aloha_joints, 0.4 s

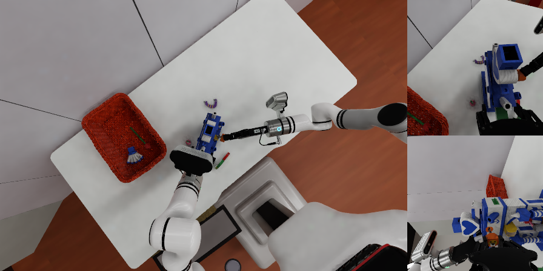R joints 39 101 -5 41 -124 -71 107, 379 -14 158, 45 89 0, -1 0 -100, 25. L joints -35 -104 -90 -98 -50 95 -162, 389 85 151, 28 -41 -87, -83 -56 0, 61. Camera 381 80 825, 8 -6 -100, -61 -79 0
[-0.619, -1.820, -1.575, -1.706, -0.881, 1.652, -2.836, 0.98, 0.682, 1.771, -0.092, 0.715, -2.159, -1.242, 1.873, 0.41]

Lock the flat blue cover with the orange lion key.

[-0.613, -1.842, -1.555, -1.670, -0.856, 1.613, -2.817, 1.00, 0.682, 1.771, -0.092, 0.715, -2.159, -1.242, 1.873, 0.23]
